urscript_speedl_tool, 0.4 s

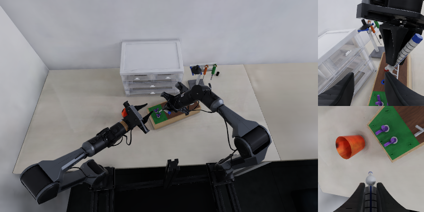R 42 770 429, -58 80 11, 75 59 -30, 12. L -45 726 399, 67 23 71, 61 38 -70, 35. Camera 990, 1 87 50, 100 -1 0

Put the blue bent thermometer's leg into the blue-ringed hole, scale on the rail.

speedl(in_tool([0.072, 0.025, 0.038, -0.37, 0.11, -0.57]), a=5) # right
rq_move(239) # right
speedl(in_tool([-0.053, -0.097, 0.055, 0.19, -0.47, -0.50]), a=5) # left
rq_move(143) # left
